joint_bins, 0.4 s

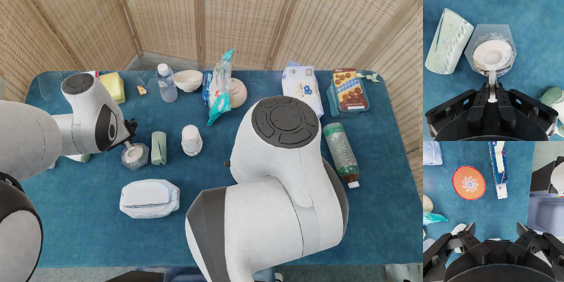R joints 9 -29 18 -149 10 120 59, 341 -70 271, 0 0 -100, -100 -9 0, 85. L joints 3 21 4 -133 -4 153 107, 514 309 38, -1 -1 -100, -61 79 0, 10. Camera 220 1 830, 37 2 -93, 7 -100 1

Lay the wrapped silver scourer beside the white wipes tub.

128 128 128 128 128 128 128 255 133 83 133 119 135 91 129 0
